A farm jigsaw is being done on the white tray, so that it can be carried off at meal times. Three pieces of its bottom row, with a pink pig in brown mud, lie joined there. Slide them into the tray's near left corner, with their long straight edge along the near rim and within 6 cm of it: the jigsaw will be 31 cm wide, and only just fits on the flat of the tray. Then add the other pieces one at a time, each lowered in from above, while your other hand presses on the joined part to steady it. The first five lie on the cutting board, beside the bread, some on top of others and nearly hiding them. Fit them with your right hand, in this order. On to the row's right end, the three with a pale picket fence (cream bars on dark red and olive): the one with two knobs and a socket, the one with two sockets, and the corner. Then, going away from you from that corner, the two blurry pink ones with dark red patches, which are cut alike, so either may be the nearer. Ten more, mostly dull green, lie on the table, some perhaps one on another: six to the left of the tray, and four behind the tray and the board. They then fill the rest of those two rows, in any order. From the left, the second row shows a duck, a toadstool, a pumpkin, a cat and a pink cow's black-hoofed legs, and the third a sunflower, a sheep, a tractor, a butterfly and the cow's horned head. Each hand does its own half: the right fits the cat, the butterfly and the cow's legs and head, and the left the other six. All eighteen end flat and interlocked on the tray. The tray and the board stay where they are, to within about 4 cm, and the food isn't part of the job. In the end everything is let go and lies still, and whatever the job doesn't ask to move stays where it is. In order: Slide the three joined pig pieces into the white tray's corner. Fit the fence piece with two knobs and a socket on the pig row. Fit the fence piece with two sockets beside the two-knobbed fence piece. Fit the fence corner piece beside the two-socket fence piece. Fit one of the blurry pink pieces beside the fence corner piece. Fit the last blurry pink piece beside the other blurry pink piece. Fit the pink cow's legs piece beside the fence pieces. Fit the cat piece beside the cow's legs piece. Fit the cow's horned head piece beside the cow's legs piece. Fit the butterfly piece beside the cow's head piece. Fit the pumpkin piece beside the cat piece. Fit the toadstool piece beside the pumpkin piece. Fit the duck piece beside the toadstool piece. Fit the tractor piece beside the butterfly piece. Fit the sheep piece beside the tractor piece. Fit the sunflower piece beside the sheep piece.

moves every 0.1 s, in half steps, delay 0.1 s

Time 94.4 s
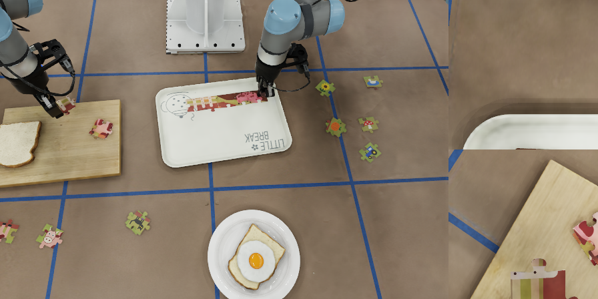C565 R399685361500600499562500422045 L542706392500600500520500402000

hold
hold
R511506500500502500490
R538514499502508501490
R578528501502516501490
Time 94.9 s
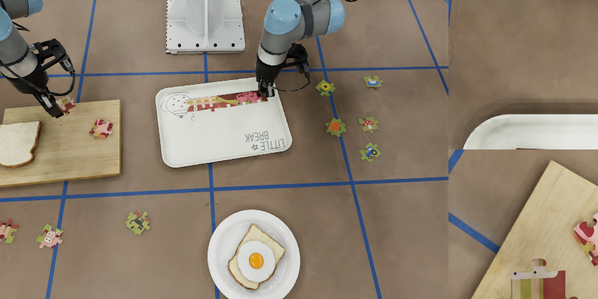C565 R399685361500600500562500422045 L542706392500600500520500402000

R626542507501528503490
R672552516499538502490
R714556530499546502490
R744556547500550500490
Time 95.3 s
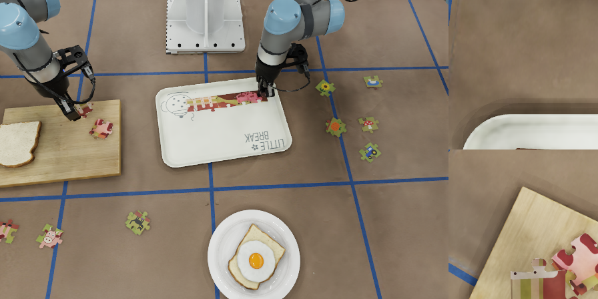C565 R412689362499600500554500416045 L542706392500600500520500402000

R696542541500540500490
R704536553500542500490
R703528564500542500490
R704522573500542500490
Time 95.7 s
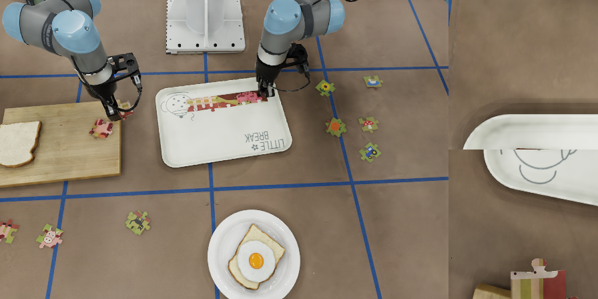C565 R438695367499600500538500407045 L542706392500600500520500402000

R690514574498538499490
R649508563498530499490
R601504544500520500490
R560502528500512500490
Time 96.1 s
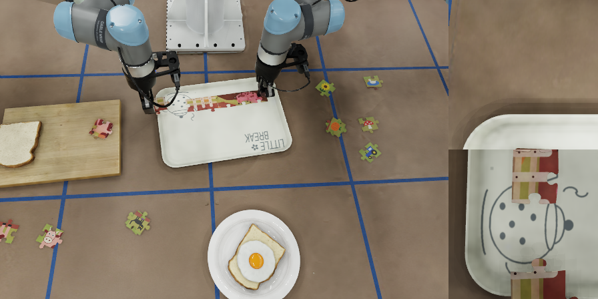C565 R460697375500600500523500403045 L542706392500600500520500402000

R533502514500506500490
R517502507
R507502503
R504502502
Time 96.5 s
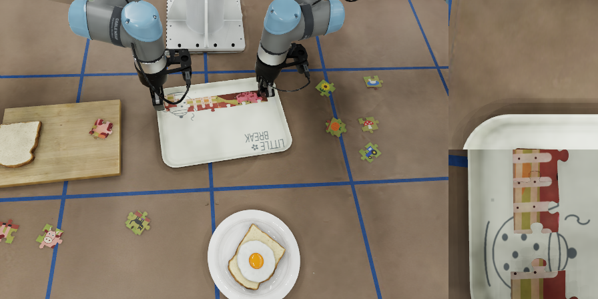C565 R465697377500600500519500402045 L542706392500600500520500402000

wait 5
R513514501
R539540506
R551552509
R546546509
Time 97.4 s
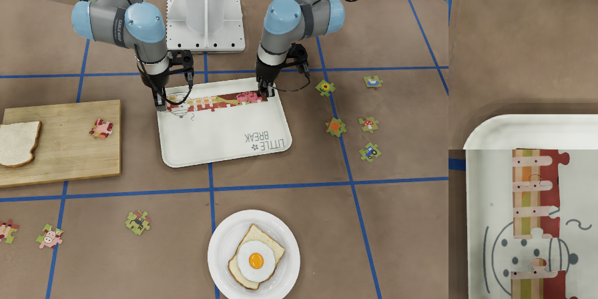C565 R467699378500600500519500402045 L542706392500600500520500402000

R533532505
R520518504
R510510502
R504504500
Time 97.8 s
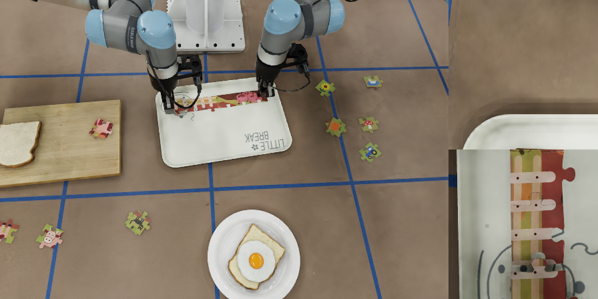C565 R472704378500600500519500402045 L542706392500600500520500402000

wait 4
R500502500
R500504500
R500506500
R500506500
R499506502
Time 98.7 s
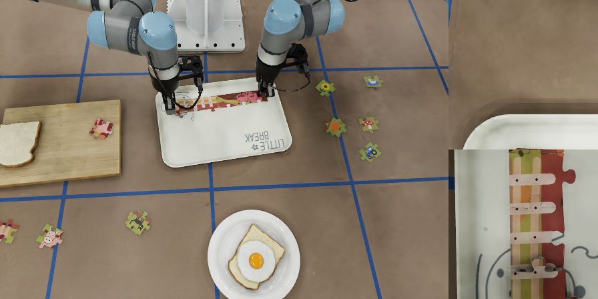C565 R472705378500600500519500402045 L542706392500600500520500402000

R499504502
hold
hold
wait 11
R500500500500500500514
